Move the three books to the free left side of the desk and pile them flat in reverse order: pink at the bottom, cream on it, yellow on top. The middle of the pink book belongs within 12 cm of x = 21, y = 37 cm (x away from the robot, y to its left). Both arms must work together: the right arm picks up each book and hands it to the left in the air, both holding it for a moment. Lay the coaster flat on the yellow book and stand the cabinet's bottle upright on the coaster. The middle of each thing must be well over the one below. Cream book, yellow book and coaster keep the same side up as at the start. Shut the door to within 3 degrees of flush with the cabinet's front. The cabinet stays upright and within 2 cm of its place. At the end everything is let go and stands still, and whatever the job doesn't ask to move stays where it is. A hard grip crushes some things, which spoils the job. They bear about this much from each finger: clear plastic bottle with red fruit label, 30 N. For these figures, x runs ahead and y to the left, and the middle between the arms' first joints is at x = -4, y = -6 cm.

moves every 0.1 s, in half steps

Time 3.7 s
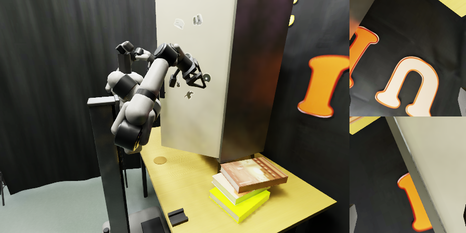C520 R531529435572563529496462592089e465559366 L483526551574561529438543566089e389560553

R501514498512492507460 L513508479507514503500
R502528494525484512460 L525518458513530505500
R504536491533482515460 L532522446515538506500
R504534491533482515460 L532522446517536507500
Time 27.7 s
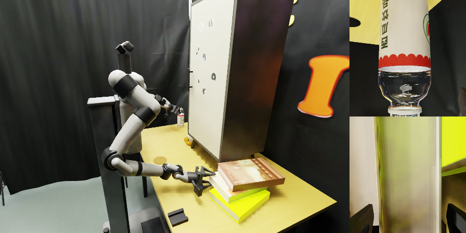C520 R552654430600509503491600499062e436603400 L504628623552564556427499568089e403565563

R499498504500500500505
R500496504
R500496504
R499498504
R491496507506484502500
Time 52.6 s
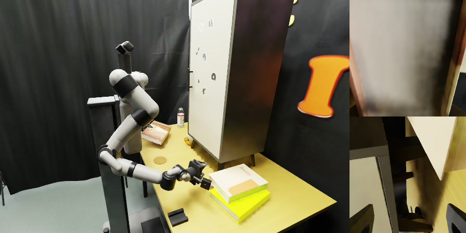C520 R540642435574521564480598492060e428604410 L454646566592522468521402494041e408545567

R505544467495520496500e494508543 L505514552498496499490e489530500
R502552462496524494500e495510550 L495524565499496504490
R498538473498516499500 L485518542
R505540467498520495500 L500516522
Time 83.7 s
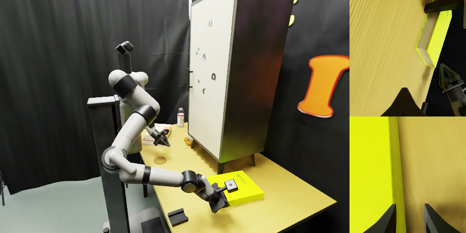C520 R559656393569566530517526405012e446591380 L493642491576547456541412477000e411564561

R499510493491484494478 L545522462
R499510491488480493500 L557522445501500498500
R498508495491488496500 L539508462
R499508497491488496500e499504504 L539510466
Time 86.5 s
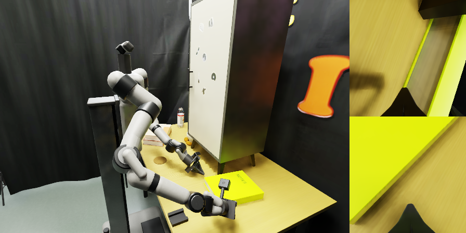C520 R562662392556564552580475445000e457587376 L543662449575552460546415475000e453596520

L523490490
L520494489
L520492489
L516490491e521488496
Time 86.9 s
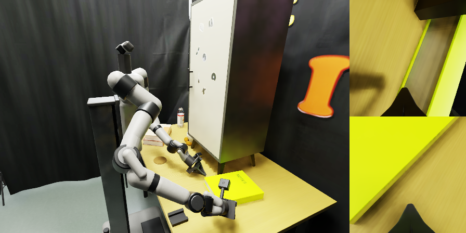C520 R562662392556564552580474445000e457587376 L545663448575552460546415475000e455595518

L512490496e519488501
L511490500
L510492497
L506494496
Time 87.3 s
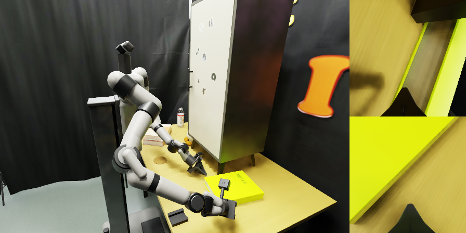C520 R562662392557564552580474445000e457587376 L546662448575552460545414475000e457594518

L506492496
L506494496
L503496497
hold
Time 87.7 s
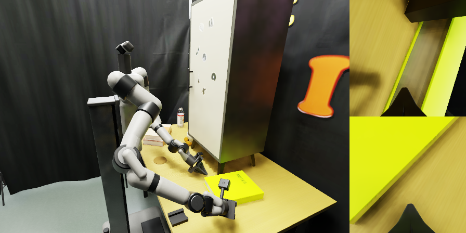C520 R562662392557564552580474445000e458587375 L547661447576551459545414475000e458594518

hold
hold
Re512478481
Re526458467
Re537446461
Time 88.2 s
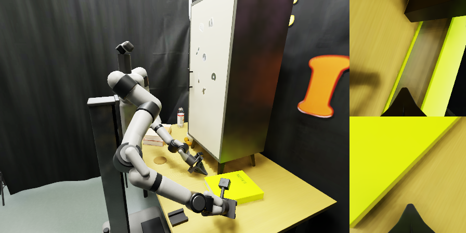C520 R563661392557563552580474445000e461583373 L547661447576551459544414475000e458594518

R498502495e542444465
R494504498e549438468
R496502494e559434472
R501498492e567432479
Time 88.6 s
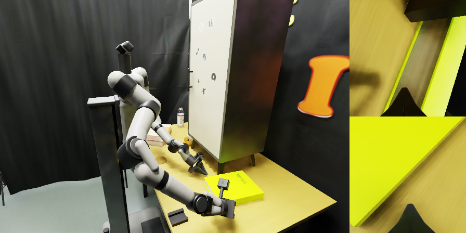C520 R561663393555564553580475446000e468575368 L547661447576551459544414475000e458594518

R503496488e574432489
R509490489e561446494
R509490484
R500496483
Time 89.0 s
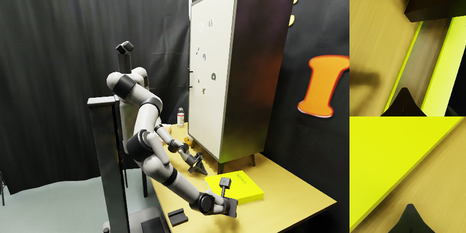C520 R564661393557563553580474446000e475569367 L547661447576551459544414475000e458594518

R487506488
R489508491
R495502496
hold
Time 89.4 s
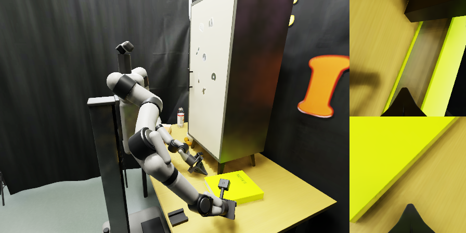C520 R562662391556564552580474445000e477567367 L547661447576551459544414475000e458594518

hold
hold
R496504500
hold
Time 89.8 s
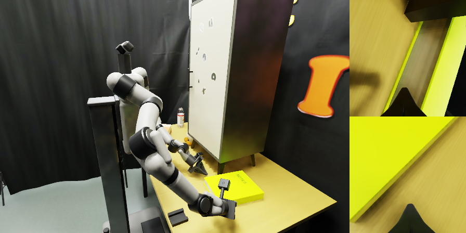C520 R562662391556564552580474445000e477567367 L547661447576551459544414475000e458594518

hold
hold
R509504516501500503500 L515504491
R515506528503498503500 L527506481499502502500
R513506527 L527500476
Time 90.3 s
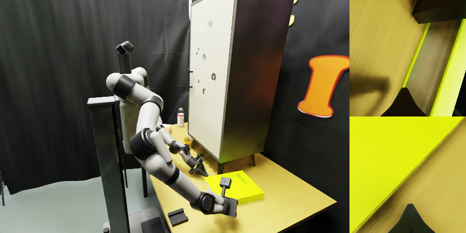C520 R565661394556563553580475445000e477568368 L549664446575552459546415474000e460594515

R506510522502498505500 L530490480
R501514518501498507500 L524498484
R504510517 L520500489501502498500
R505508515 L516498487e523486486
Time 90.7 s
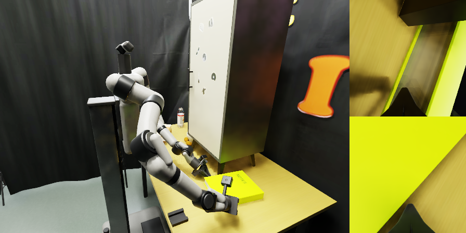C520 R566662398555564554581477446000e477571369 L552664443575552459545415474000e463592511

R503510514500498504500 L518496488e522486487
R498510510 L515494491
R496508511 L510492485
R491508516 L508492480
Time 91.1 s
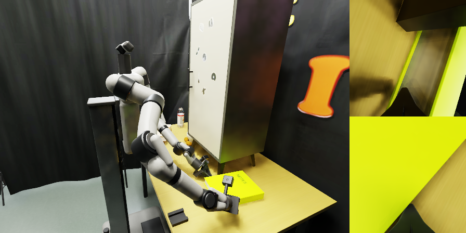C520 R567663398554564554581477446000e478571370 L554665443575553460545415473000e466591510

R490508515 L507490477
R489508517 L506488479
R490506515 L504488480
R490506515 L501488481
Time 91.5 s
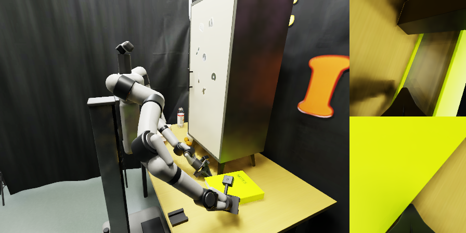C520 R568663398555565553580477445000e478571370 L555665443575553460546415473000e467590509

R490506515 L501488481
R490506515 L503488482
R490506515 L502488484
R490506515 L502488484
R490506515 L502488484
R490506515 L502488486
R490506515 L503488486
R490506515 L504488484
R490506515 L503488486
R490506515 L502488484
R490506515 L502488484
R490506515 L502488486
R490506513 L503488486
R490506513 L503488488
R478502511503496503500 L494486487
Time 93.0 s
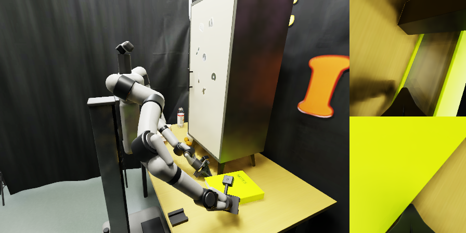C520 R567663398555565553580477445000e478571369 L555665443575553460546415473000e466591509

R468500511505496504500 L487482488496504499500
R447502513507496505500 L474484490498506499500
R437502511508494507500 L465488490498508499500
R431502515510492508500 L462490493497508501500
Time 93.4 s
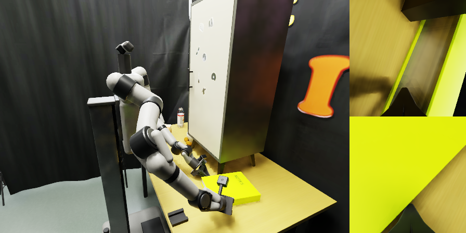C520 R559663398553565555581481445000e478565367 L550664443574553458545415472000e463592513

R431502515508490507500 L459492494497508501500
R431504517507490509500 L457494495497508501500
R431504517507490509500 L455496495497508501500e489494528
R432504518508496512500 L455496495499508502500e491492529
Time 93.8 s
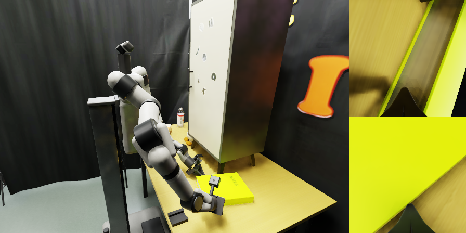C520 R549662398549565559583486446000e481558366 L542663444572553456544415470000e460592519

R430504519509500515500 L454496497499508502500
R429504521509502516500 L451498498497506501500
R432504520509504516500 L449498497497508501500
R456502519505500509500 L465500495499506502500
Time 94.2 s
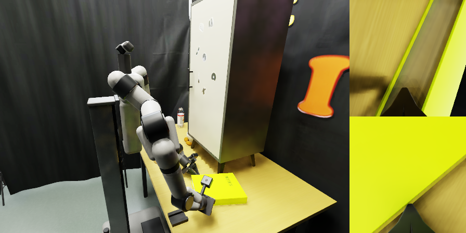C520 R538663399546567559581495442000e486552366 L535663446571553453543415469000e457592524

R462502519505500509500 L468500494499506502500
R458500520507502509500 L465500495499506502500
R453500520508502512500 L461500495499506502500
R471500519506500507500 L473500491499506502500
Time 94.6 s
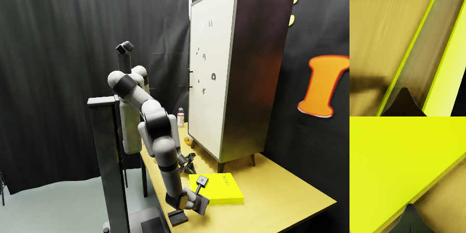C520 R532663400544568558580500439000e487550367 L531663447570553453543415468000e455591527

R478500517505498504500 L478500491497506501500
R475498518505500504500 L475500492497506501500
R473498519506500507500 L473500493499506502500
R475498518506500507500 L473500493
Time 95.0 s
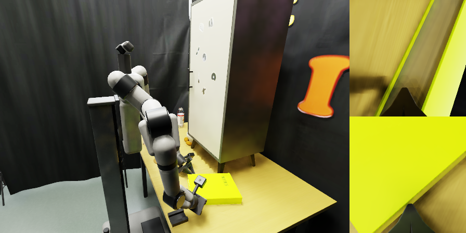C520 R529663400544569558578503438000e487549367 L529663447569553451542415468000e454591528

R477498519507498505500e491498496 L475500492
R477498519507498505500e491500496 L475500492499506502500e501492509
R488498519506498502500 L477502493e503492508
R493498519 L483500493
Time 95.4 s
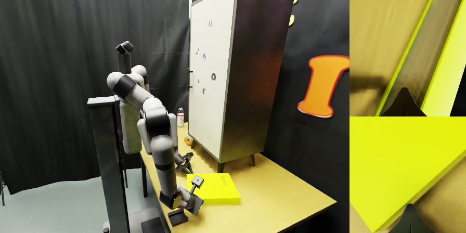C520 R526663400543569558577505437000e487549367 L527663447569553450541415467000e454590529

R495498517 L485502494
R495498517 L486502492
R495498517 L486502492
R495498517 L486502492
R495498517 L486502492
R495498517 L488502493
R495498517 L490502494
R495498517 L490502494
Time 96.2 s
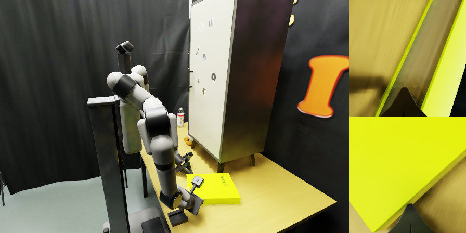C520 R526663400543569558577505437000e487549367 L526663447569553450542415467000e454590530

R496498516 L492502493
R496498516 L492502493
R496498516 L492500493
R496498516 L494500493
R496498516 L494500493
R496498516 L494500493
R496498516 L494500493
R496498516 L494500493
R496498516 L494500493
R495498517 L494500493
R496498516 L494500493
R504498501499490491500 L500502511
R513498488496482479500 L508502529500498500500
R538500485496484479500 L533502531
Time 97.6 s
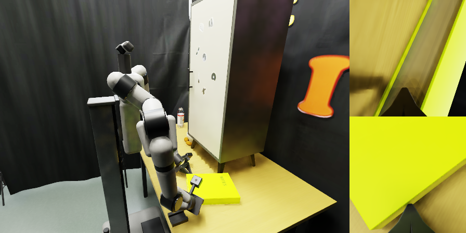C520 R527663400542567561583499444000e486551366 L525663447567553448542415468000e454589530

R556502484497492486500 L558502532
R566502490497496492500 L575500528
R570504492 L584496527503494497500
R540504508 L556498510503494497500
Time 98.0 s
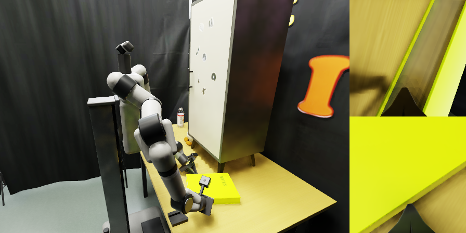C520 R539663401543565563585494447000e483555366 L534663447566553447542415468000e458589528

R510502519 L527500496503494497500e502512479
R495506517 L513502494503494497500e496512483
R491504522 L509502489
R500500500500500500500 L500500500500500500500
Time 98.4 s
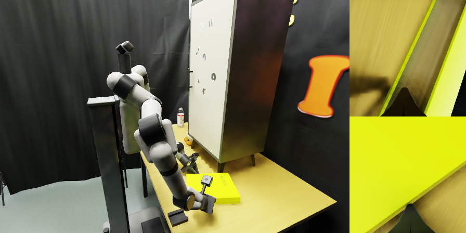C520 R540664401546566560583492445000e483555366 L536664448568554450543416468000e458590526

R500500500 L500500500
L498498510
L500498511
L504500510
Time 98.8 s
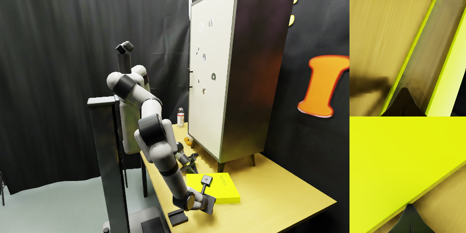C520 R540664401546566560583492445000e483555366 L534664448567553448542415468000e457590527

L508500512
L508502512
L508500512
L508500512
L509500510
L507500509
L507502509
R496500505 L510500506503496499500
R494500509500500504500 L512496503
R495498513 L513496501503496499500
R495498513502500505500 L515494495503498497500
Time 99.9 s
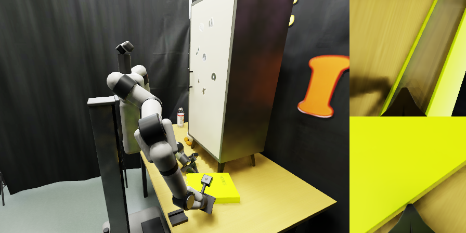C520 R540664402545566560583494444000e484555366 L535664449568553450543415468000e458590527

R495498513 L513492490
R494500515 L510490487
R483496510 L501488487
R473492508502500505500 L493484486
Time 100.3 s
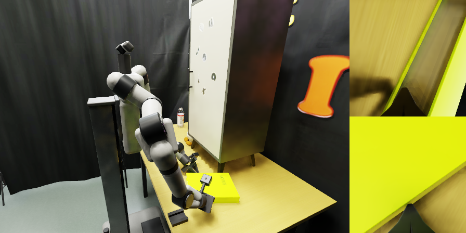C520 R538663403545566560583496444000e484553366 L536664450569555452543416467000e458590526

R456492502504504510500 L476484480499504497500
R448494494504508512500 L462486472499508497500
R444498495504510512500 L454490471498510499500
R446498495504510512500 L452492474498510499500
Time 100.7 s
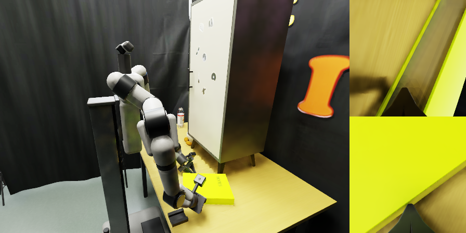C520 R528663402543568560579504439000e487549367 L530663449568555451542416466000e455590529

R444498499505510515500 L450492475498510499500
R444500501505510515500 L446494478498510499500
R445500504505510515500 L447494481496510499500
R444498505505510515500 L447494483496510499500
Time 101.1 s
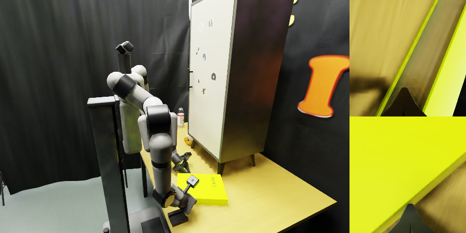C520 R517663402541570559572515433000e487547367 L522663448566554448541416464000e452589532

R445498508505510515500 L446494485498510499500
R447498509505510515500 L444496488498510499500
R449498514505510515500 L445496491498510499500
R448498516505510515500 L445496493498508499500
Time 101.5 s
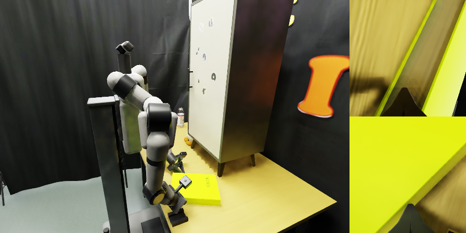C520 R506663403538572558565524428000e487546367 L514663449564554446539416462000e449588536

R450498517506512513500 L444496495497508501500
R450498517508512512500 L444496495497510501500e493486519
R449500518511512511500 L442498498498512499500e492484520
R448500522511510511500 L444498501497510501500
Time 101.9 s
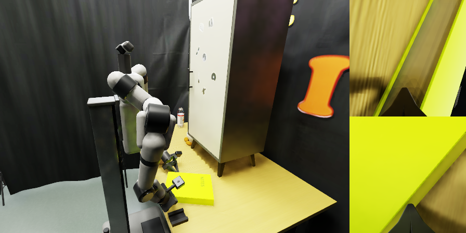C520 R497663405538572558556533424000e486547367 L505663451562554443537416461000e447585540

R446500528513510512500 L445498504499508502500
R446500528513510512500 L444498505499508502500
R449498529513512512500 L446498506498508499500
R451498530514512512500 L448498507498510499500
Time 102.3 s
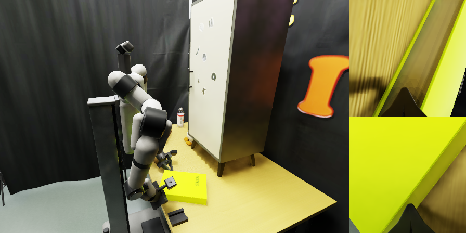C520 R487663409537570561547543422000e483550366 L497663454560554441536416460000e443583544

R451498530514510512500 L447498509499510502500
R451498530513510512500 L448496507497510501500
R453498531513510512500 L447496509498510499500
R453500531512510513500 L447498509498510499500
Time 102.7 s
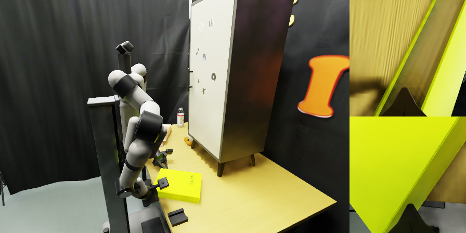C520 R477663414537568563537552423000e480553365 L489663459557554438534416458000e440579548

R472500521508506507500 L463496500497506501500
R474498522508504507500 L463498500499506502500
R472498521508506507500 L463496500499508502500
R469498524510506508500 L461496501497508501500
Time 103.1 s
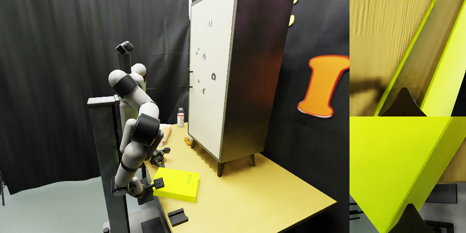C520 R472663417536567565531557424000e477555365 L484663461556554437534416457000e439577551

R480498518507504505500 L471498497497506501500e483500506
R485498516 L474498494
R486498514 L474498494
R483500515 L474498494
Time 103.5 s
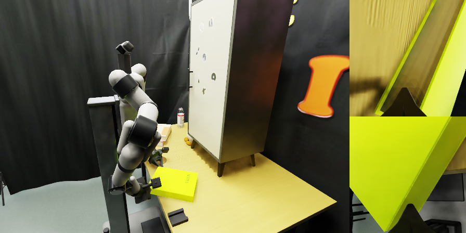C520 R469663419537566566529559425000e476556365 L482663463555554437533416457000e436576552

R483500515 L473498493
R484500513 L473498493
R484500513 L470498494
R487500512 L473498491
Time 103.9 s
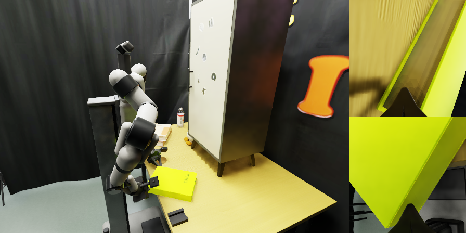C520 R467663420537566566529559425000e474557364 L479663465555554437533416457000e435575553

R493500508 L478498489
R496500505 L482498486
R498498506 L483498484
R498498506 L483496484
R498500506 L483496484
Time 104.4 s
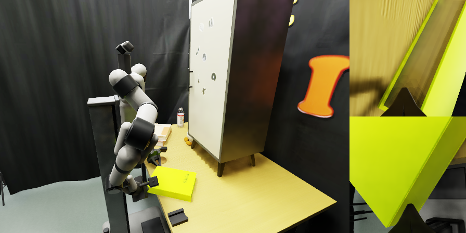C520 R466663421537566565528559424000e474557364 L479663465555554437533416457000e435575553

R499500504 L486498486
R499500504 L486498486
R500498504 L486498486
R500498504 L486498486
R499500504 L486498486
R499500504 L486498486
R500498504 L488498487
R500498504 L488498487
R499500504 L486498486
R499500504 L486498486
R492496477 L493486512
